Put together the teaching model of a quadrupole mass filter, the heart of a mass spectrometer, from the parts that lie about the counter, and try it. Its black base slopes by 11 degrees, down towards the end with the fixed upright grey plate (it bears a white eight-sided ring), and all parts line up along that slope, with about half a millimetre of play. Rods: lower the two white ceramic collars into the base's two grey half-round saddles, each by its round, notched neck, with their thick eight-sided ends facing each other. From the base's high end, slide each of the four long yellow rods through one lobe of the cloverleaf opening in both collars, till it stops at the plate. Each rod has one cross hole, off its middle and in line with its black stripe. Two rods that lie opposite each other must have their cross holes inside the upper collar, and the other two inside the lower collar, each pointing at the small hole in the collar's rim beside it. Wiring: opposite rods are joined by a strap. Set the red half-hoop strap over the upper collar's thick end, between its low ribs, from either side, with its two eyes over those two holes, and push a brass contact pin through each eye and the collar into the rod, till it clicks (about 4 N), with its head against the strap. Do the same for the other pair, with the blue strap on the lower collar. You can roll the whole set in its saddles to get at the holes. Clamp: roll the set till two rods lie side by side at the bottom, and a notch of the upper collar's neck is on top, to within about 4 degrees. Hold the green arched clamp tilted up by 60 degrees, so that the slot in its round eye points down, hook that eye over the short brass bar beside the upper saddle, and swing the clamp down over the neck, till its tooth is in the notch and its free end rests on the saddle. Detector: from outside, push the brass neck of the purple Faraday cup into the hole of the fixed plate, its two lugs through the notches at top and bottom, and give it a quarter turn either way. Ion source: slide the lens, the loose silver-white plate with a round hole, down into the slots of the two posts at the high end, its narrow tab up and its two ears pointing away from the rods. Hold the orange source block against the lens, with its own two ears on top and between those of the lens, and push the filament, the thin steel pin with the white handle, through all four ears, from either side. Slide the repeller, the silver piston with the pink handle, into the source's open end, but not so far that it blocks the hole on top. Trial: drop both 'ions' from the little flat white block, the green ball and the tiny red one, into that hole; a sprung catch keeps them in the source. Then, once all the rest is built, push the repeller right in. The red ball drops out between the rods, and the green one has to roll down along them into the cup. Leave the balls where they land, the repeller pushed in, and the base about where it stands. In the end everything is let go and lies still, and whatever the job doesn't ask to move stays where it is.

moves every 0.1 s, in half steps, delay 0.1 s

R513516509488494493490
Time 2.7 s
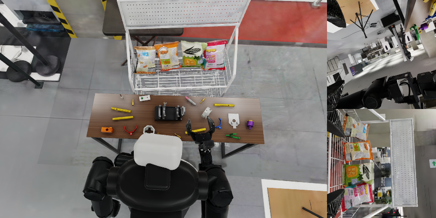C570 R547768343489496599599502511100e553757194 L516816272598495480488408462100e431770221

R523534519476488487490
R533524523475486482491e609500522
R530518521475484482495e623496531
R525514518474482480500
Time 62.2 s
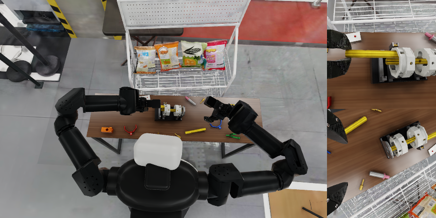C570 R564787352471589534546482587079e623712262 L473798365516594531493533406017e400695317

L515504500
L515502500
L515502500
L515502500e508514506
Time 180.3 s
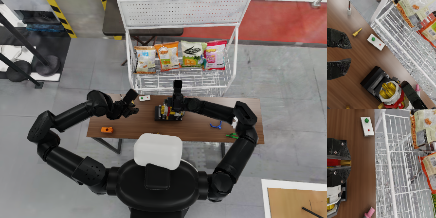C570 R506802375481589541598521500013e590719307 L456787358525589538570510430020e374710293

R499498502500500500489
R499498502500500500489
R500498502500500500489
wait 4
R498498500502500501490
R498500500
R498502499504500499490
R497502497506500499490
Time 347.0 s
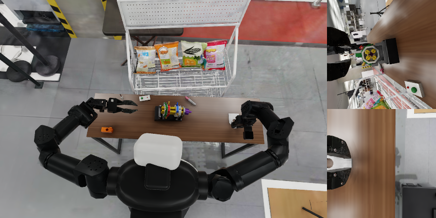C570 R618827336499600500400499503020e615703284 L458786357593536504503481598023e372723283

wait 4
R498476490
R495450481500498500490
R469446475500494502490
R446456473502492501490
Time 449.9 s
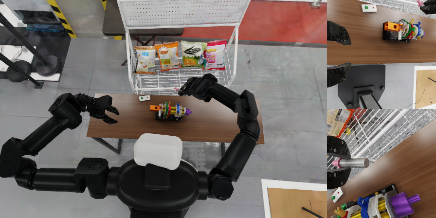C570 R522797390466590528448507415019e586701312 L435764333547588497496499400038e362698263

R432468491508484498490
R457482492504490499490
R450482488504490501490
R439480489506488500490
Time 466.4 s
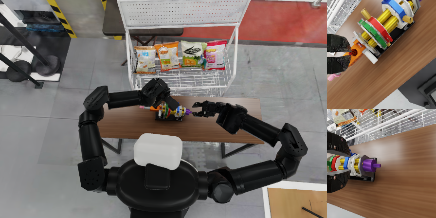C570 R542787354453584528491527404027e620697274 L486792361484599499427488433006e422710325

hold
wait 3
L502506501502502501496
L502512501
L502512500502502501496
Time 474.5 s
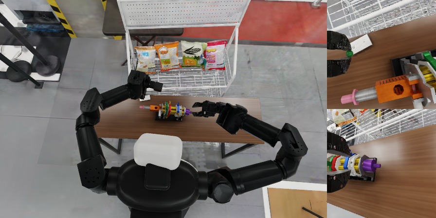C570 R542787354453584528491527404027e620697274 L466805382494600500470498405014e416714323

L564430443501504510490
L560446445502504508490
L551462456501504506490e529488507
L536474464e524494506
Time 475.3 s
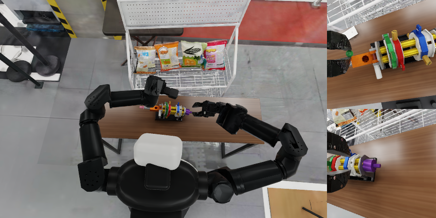C570 R542787354453584528491527404027e620697274 L482789366487599500469496405014e424707325

L518510481
L515508484
L512506489500502502490
L512506489
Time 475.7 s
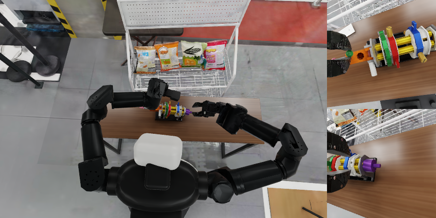C570 R542787354453584528491527404027e620697274 L484791364486599500469496405014e426708326

L512506489
L510506489
L508506490500500502490
L505504495
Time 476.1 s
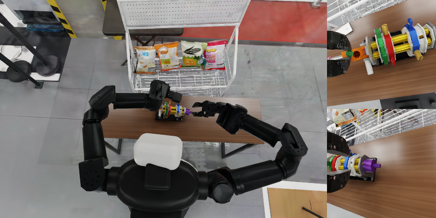C570 R542787354453584528491527404027e620697274 L486792362485599500469496405014e428708326

L503502497
hold
hold
L500506498
L500512498502500501490
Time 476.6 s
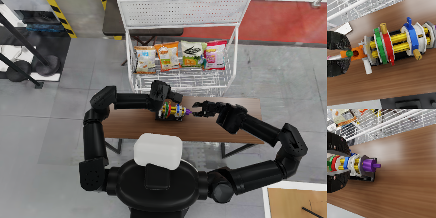C570 R542787354453584528491527404027e620697274 L486792361485599501469496405014e429708326

L500510498
L501510496
L501512498
L501512498
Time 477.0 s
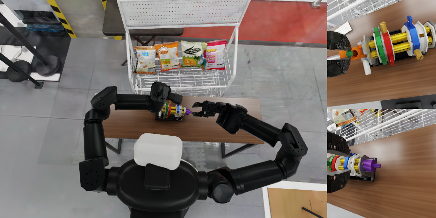C570 R542787354453584528491527404027e620697274 L486794361484599502469497405014e429709326

L502508500
L500506502
L500506502
L500504500500500500514
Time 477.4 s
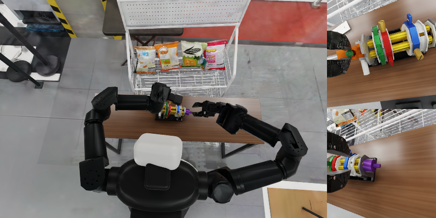C570 R542787354453584528491527404027e620697274 L486796361484599501469497405014e429710326

L500502500500500500511
L500500500500500500509
hold
hold
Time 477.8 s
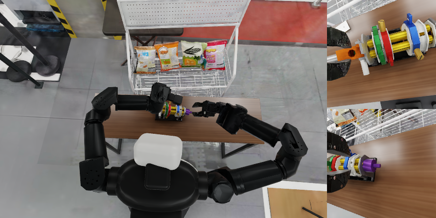C570 R542787354453584528491527404027e620697274 L486796361484599501469496405023e429711326

hold
hold
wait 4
L502474500
L502448501
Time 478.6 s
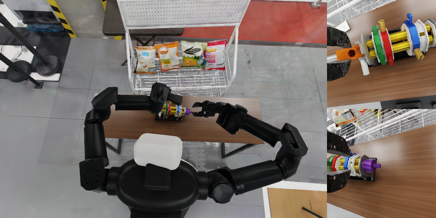C570 R542787354453584528491527404027e620697274 L486795361484599501470496405023e428710326

L483436504500496494477
L456440507501492487477
L436470506500486484484
L431498503499484480500
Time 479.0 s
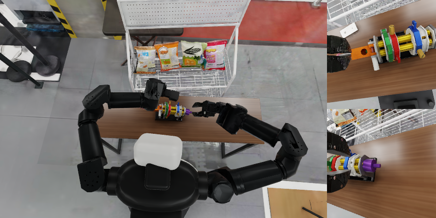C570 R542787354453584528491527404027e620697274 L481785362489599501473498404001e420706325

L435514498498486482500
L435520498496486483500
L436524500497486480500
L440524501498486482500
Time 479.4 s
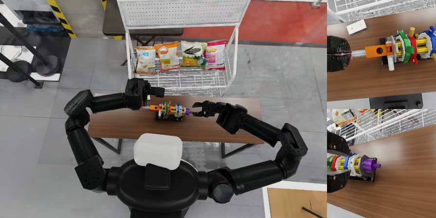C570 R542787354453584528491527404027e620697274 L468787362503600499482500402000e403710318

L448526499496488484500
L456524499497490486500
L458524498497490488500
L467520500499492490500
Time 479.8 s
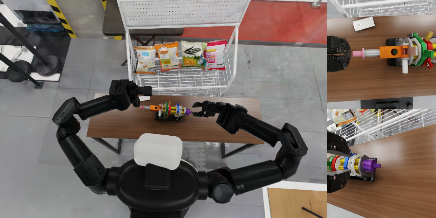C570 R542787354453584528491527404027e620697274 L459792363513599498489500401000e391716310

L471516501500492492500
L481508499499494496500
L494510500499496496500
L504512499
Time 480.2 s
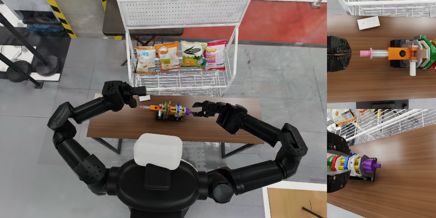C570 R542787354453584528491527404027e620697274 L454795363518598499493500400000e387718306

L502516500499496496500
L502514500
L502514500499496496500
L504512501
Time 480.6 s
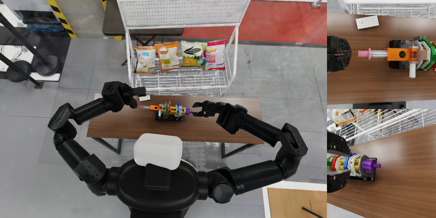C570 R542787354453584528491527404027e620697274 L455797363520598499495500400000e387720305

L502510500499498496500
L502504500
hold
hold
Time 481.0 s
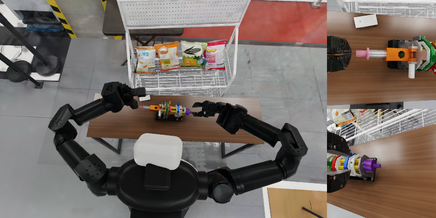C570 R542787354453584528491527404027e620697274 L456799362522597499496500400000e387721304

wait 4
L504498501
L509496502
L515496500
L516498500
L516500500
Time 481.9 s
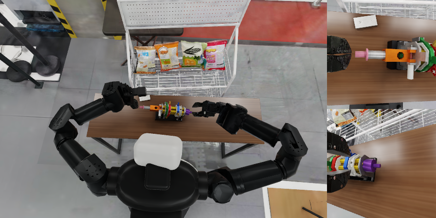C570 R542787354453584528491527404027e620697274 L457799363522597499497500400000e387721305

L516500500
L516500498
L516500498
L516500498
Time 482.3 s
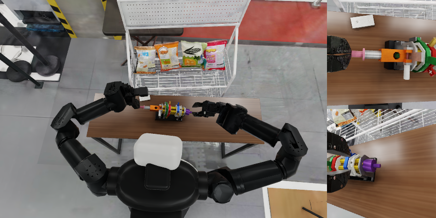C570 R542787354453584528491527404027e620697274 L459799363522597499497500400000e389722306

L516500498
L516500498
L516500500
L516500500
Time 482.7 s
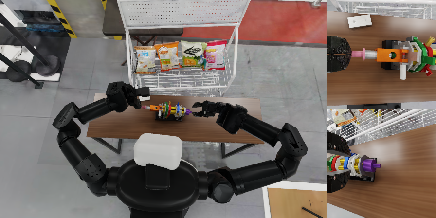C570 R542787354453584528491527404027e620697274 L462799362522597499496500400000e390722307

L516502500
L516502498
L516500498
L514502498
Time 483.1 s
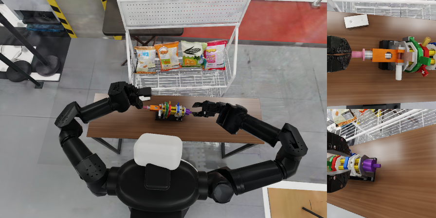C570 R542787354453584528491527404027e620697274 L464799363522597499497500400000e392723308

L516502498
L514500497
L510500498
L508502498
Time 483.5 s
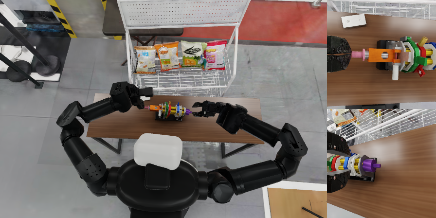C570 R542787354453584528491527404027e620697274 L466799362522597499497500400000e394723309

L508502498
L508502498
L508500498
L508500498
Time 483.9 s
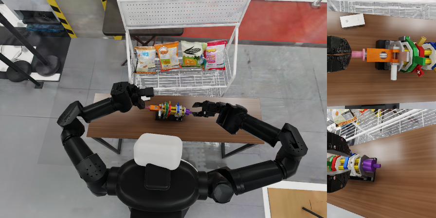C570 R542787354453584528491527404027e620697274 L467799362522597499496500400000e394723310

L508500500
L508502500
L510500498
L510500498
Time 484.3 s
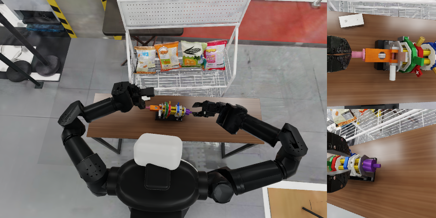C570 R542787354453584528491527404027e620697274 L468800363522597499497500400000e395724310

L510500498
L508500498
L508500498
L508500498
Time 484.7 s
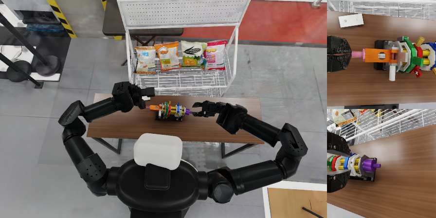C570 R542787354453584528491527404027e620697274 L468800363522598499497500400000e395724310

L508500498
L508500498
L508500498
L500500500500500500500
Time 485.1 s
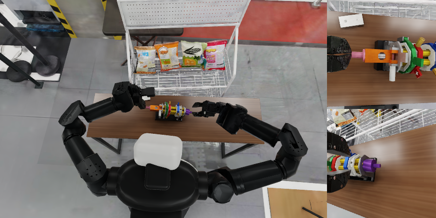C570 R542787354453584528491527404027e620697274 L468800363522598499497500400000e395724310

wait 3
L488482501
L475466500
L470446503
L474434504
